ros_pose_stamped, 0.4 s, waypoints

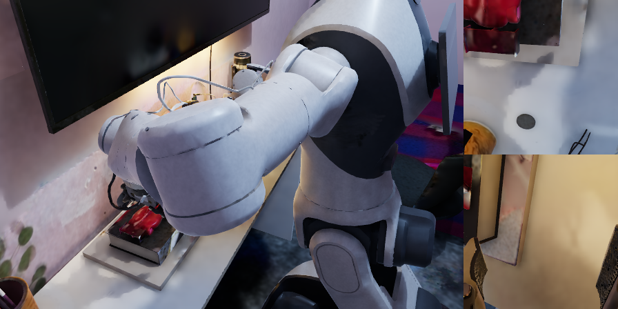R 380 3 144, 40 45 -80, 27 -89 -37, 85. L 295 331 190, 18 -23 -96, -98 -13 -15, 112. Camera -160 763 772, 41 -71 -57, -87 -50 0
right_pose: {position: {x: 0.3804, y: 0.0033, z: 0.1436}, orientation: {x: -0.944, y: -0.090, z: -0.231, w: 0.216}}
right_gripper: {position: 0.0851}
left_pose: {position: {x: 0.2947, y: 0.3306, z: 0.1897}, orientation: {x: 0.737, y: -0.659, z: 0.145, w: 0.029}}
left_gripper: {position: 0.1118}

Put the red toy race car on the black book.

finished: true
